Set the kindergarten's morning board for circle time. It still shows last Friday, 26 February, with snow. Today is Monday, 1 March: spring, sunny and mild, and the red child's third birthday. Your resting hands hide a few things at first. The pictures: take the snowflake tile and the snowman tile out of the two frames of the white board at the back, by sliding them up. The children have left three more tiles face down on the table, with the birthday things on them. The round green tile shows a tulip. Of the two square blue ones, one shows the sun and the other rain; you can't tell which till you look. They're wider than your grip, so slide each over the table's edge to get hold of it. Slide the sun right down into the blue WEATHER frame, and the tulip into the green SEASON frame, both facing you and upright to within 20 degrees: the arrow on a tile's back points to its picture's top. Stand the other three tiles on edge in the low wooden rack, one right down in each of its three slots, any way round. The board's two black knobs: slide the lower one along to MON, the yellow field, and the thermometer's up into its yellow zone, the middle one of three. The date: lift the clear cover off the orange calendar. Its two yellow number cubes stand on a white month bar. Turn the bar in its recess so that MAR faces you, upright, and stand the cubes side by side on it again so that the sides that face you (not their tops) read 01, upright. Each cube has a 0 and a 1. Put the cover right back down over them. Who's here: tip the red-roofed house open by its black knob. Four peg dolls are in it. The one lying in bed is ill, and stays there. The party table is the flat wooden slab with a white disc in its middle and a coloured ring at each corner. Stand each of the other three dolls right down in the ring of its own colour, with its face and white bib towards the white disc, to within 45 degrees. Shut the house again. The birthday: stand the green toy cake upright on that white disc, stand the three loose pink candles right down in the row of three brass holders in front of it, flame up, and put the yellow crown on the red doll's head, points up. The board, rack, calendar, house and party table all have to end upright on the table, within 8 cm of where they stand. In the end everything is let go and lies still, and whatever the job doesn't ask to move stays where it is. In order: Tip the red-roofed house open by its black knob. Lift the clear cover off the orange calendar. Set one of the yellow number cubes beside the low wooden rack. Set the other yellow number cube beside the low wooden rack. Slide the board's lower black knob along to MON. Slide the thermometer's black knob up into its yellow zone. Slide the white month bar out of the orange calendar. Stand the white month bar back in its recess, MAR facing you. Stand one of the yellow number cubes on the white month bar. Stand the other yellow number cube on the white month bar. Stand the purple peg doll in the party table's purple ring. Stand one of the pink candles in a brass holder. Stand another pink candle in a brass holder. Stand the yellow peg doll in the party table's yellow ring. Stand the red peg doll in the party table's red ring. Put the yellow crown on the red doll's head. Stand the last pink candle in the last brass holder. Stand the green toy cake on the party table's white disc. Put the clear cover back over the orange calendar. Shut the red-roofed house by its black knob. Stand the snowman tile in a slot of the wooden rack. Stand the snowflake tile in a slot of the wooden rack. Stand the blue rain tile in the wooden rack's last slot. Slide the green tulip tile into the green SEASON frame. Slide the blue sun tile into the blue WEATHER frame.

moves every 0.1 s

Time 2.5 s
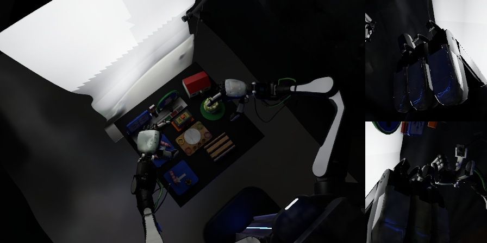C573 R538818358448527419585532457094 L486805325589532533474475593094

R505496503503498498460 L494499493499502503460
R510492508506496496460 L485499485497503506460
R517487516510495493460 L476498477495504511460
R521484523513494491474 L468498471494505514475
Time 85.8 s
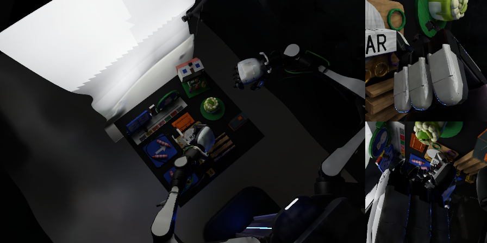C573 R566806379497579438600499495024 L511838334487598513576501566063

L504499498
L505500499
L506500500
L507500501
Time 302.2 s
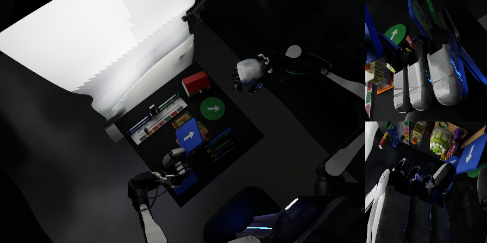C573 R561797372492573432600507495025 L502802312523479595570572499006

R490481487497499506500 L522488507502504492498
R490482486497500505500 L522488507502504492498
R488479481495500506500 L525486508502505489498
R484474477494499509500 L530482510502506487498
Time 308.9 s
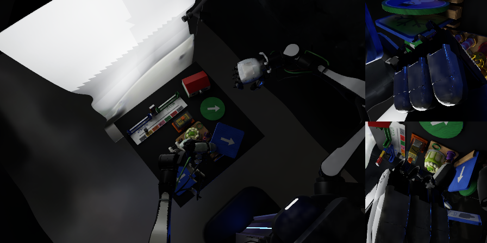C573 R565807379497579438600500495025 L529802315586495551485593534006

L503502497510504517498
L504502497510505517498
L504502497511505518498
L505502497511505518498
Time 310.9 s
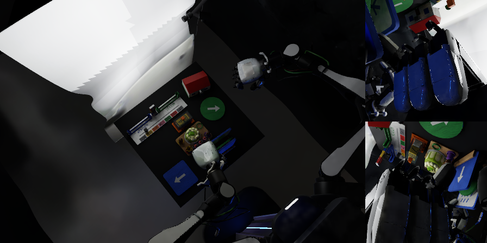C573 R565807379497579438600500495025 L533812311563562548440499580006

L503505500502502503498
L501505500
L500502501
hold
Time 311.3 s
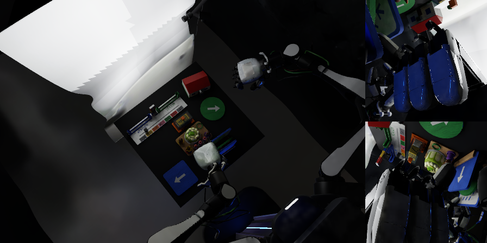C573 R565807379497579438600500495025 L534814310562563547441498581006

hold
hold
hold
hold
hold
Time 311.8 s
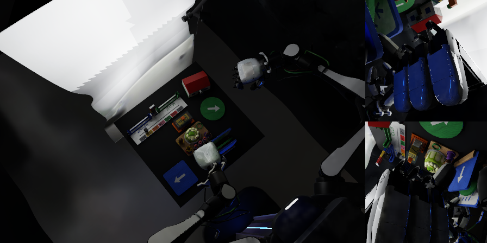C573 R565807379497579438600500495025 L534814311562562547441497581006

hold
L500501500
L501503500
L501505500500499501498
L501506500
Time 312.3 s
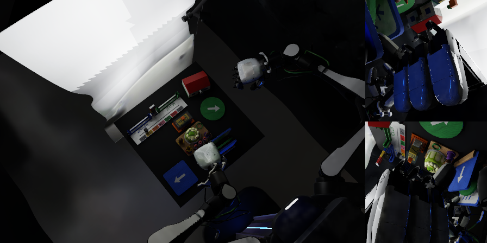C573 R565807379497579438600500495025 L534815311562563548441497581006

L501506500
L501505500
L500506500
L500507500
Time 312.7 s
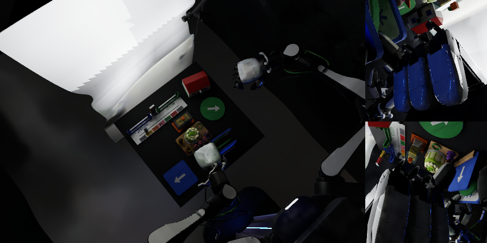C573 R565807379497579438600500495025 L534817311562563548441496580006

L500506500
L500506500
L500507500
L499506500
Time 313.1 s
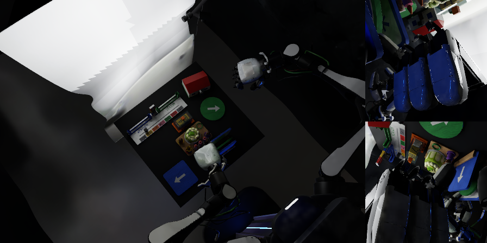C573 R565807379497579438600500495025 L534819311561563548441497580006

L500505500
L500504500
L500503500
L500502499
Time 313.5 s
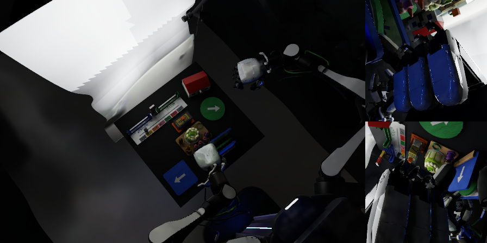C573 R565807379497579438600500495025 L534820311561562548441496580006

hold
hold
hold
L500501499499500500514
L500501500499500500513
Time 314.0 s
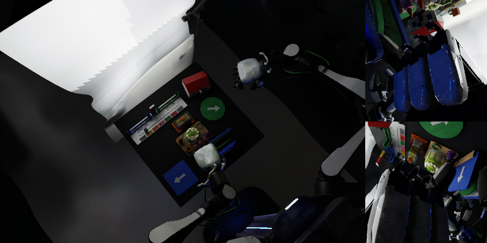C573 R565807379497579438600500495026 L534820311561562549440496580007

L500501500499500500508
L500501500499500500506
L501500500500500500505
hold
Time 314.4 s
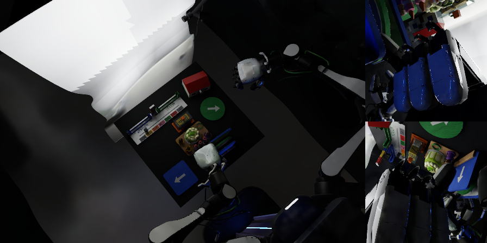C573 R565807379497579438600500495026 L534821311561563548440497580011

hold
R502505498500503498505 L499495500
R503510496500507496505 L498490499
R502519492500512492505 L495480498
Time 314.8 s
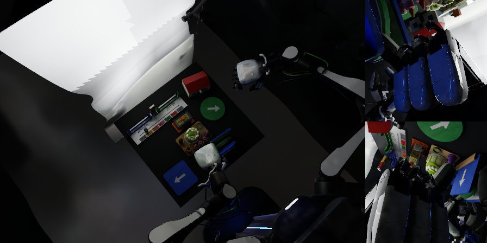C573 R565809378496579438599496489026 L534819311562563547441498581011

R502526490500516490505 L493472497500499501500
R496526489501516492500 L480476492500496501500
R492523487501514494500 L470483487500494501500
R491518488500512496500 L466491485498494502500
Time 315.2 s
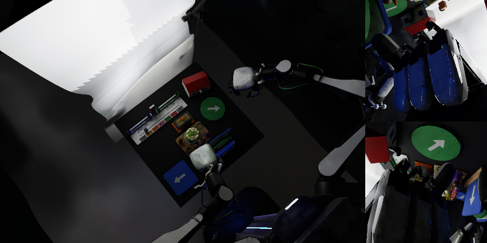C573 R563818375491580440594487468026 L528812308559564548438498579011

R489515490500511498500 L464494484498493502500
R486514490500512498500 L464495483498493502500
R483514488500512499500 L461496480498493502500
R488510491501507499500 L472497486499495502500
